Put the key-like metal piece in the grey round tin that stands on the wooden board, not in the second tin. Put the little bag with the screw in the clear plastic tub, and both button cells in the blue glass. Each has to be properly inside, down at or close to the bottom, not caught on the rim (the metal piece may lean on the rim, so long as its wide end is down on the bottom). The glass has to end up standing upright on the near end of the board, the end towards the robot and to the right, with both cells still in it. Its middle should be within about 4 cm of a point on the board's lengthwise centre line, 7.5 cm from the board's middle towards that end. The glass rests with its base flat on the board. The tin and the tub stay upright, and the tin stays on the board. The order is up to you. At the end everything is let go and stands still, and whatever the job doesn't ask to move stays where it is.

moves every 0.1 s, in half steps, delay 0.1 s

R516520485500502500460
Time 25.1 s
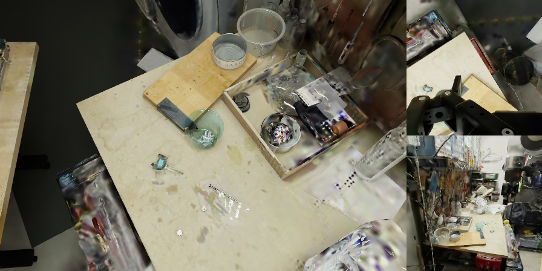C564 R433585362495599510504490599090e317523346

R533538468498506499460
R534540466497506500460
R545552454497508500460
R550556448496508502466
R556562440496508502476
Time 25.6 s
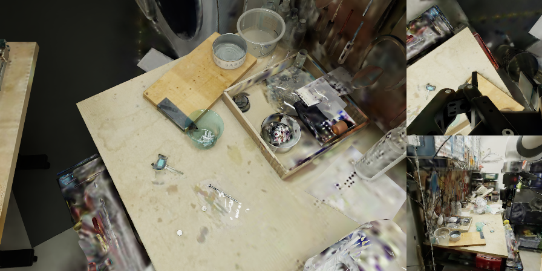C564 R439592358497599510508490599044e321522346

R546552450496506502487
R547552448497506500500
R551554446496506499500
R555558442496506499500
R544550448496504502500
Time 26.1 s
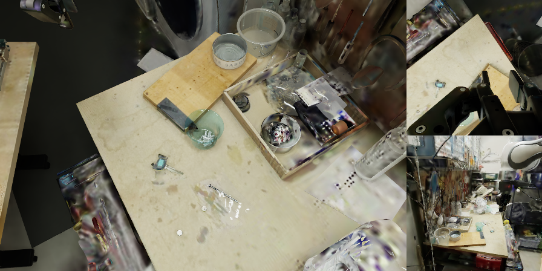C564 R447602350498600509514492599030e329520347

R547552448496504502500
R552554445496506502500
R558558439496506499500
R550548448497504500500
R551550446496504502500
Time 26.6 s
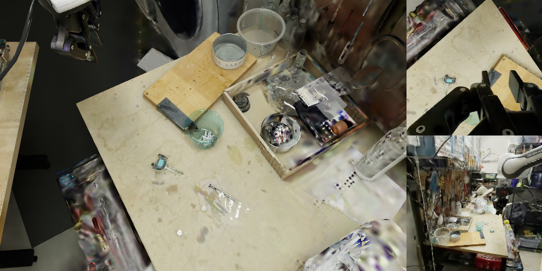C564 R455613342498600508518493598030e339519347

R555550445496506502500
R562554440494506500500
R554544446494504500500
R557548446496504502500
R559550443496506502500
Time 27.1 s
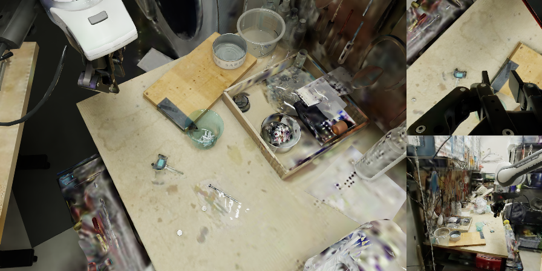C564 R463623334499600506523495597030e350519346

R565556440496506502500
R555548447
R555554447496504502500
R555558447497504500500
R558566444496506499500
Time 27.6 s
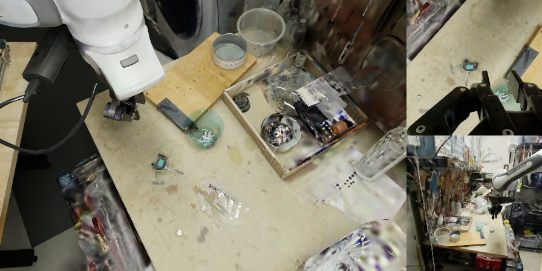C564 R470632327499600504527496596030e361521344

R549556452
R548562457497506500500
R547568461497506500500
R547574461497508500500
R540566466497508500500
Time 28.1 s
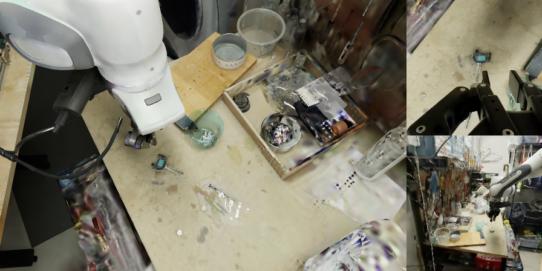C564 R477645320500600502531498595030e373524343

R535562472499510502500
R528554479500510500500
R526548485500510500500
R522540487500510500500
R520534488500508500500
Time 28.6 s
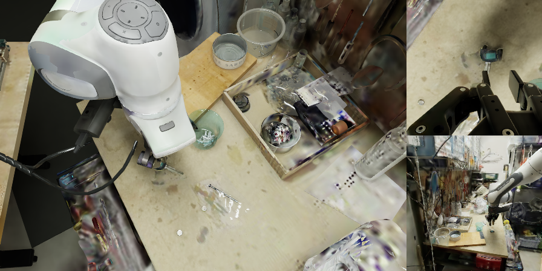C564 R480655317499600501534500594030e381528342

R519526490500508497500
R518522489500508497500
R516520490501508498500
R513520490501506498500
R513520490500506500500
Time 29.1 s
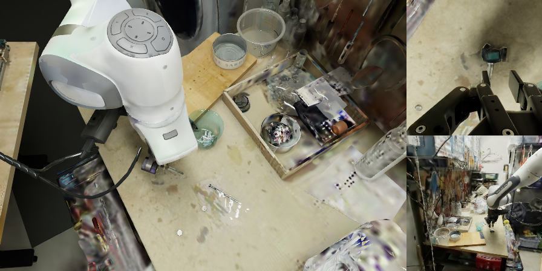C564 R481660316500600500536500593030e385530342

R513516490500506500500
R512510492
R512506492
R512502492
R512500492
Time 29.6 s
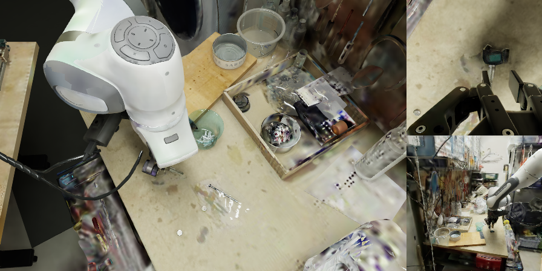C564 R481662316499600500537501593030e386531341

R512500492
R511500493
R508502497
R504502498
hold
hold
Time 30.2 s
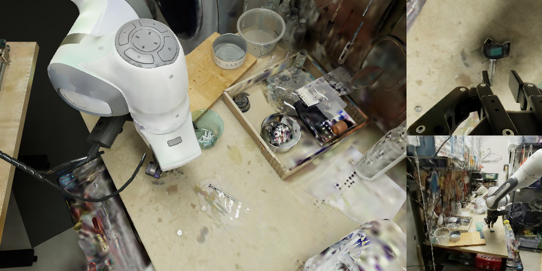C564 R483663315500600500538500592030e387531341

hold
R496498502
R496498502
R496498502
R496498502
R496498502
R496498502
R496498502
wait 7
R498508499
R498518496500502500500
R498520496
R498526496
R501532496
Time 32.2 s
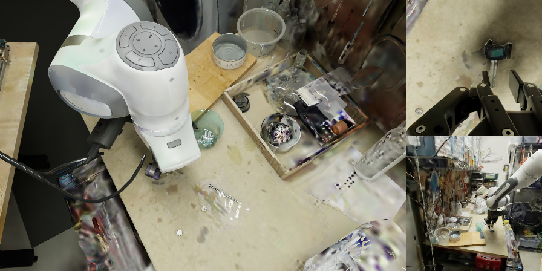C564 R482663314499600500539500592030e388532341

R503530497
R504530498
R507530498
R510528498
R510528498
